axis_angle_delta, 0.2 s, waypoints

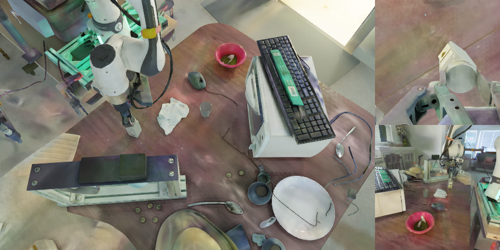R 340 -243 112, 1 -2 -100, 80 -60 3, 44. Camera 812 -442 965, -30 34 -89, 76 65 -1

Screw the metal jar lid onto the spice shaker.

position: -0.2 0.8 1.5; rotation: 0.52 0.27 -0.81 2.6; gripper: 0.4
